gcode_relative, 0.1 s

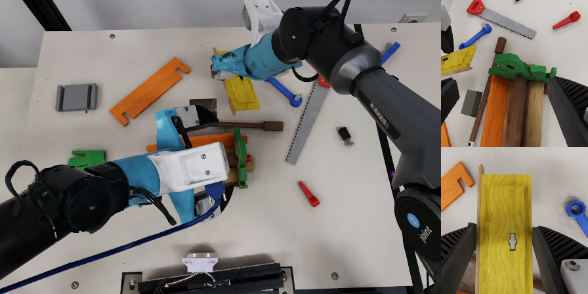R 450 -78 91, 35 31 -88, 18 -95 -26, 59. L 265 -33 138, 40 -61 -68, -91 -20 -36, 94. Camera 105 -31 619, 34 -1 -94, -3 -100 0

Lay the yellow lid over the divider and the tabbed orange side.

T1 G91 G1 X-6.3 Y-3.6 Z5.8 A2.2 B1.5 C-2.8 S43.4
T2 G91 G1 X-0.8 Y-1.1 Z7.3 A-1.6 B-3.7 C0.8 S95.0
